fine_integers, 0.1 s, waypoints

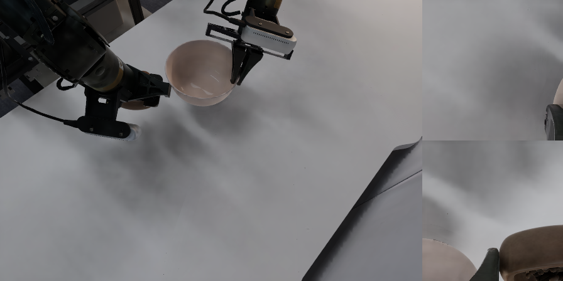R 286 -182 98, -21 32 -92, -85 -52 1, 76. L 402 -17 91, 13 -58 -81, -80 -54 26, 4. Camera 611 -330 545, -30 34 -89, 75 66 0
28599,-18215,9837,-25412,14231,5175,7601,40208,-1668,9089,23383,-11321,5281,439

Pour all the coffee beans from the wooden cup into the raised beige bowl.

28783,-17751,16656,-26059,14255,3758,3546,38541,-3084,10126,23848,-10707,5453,0
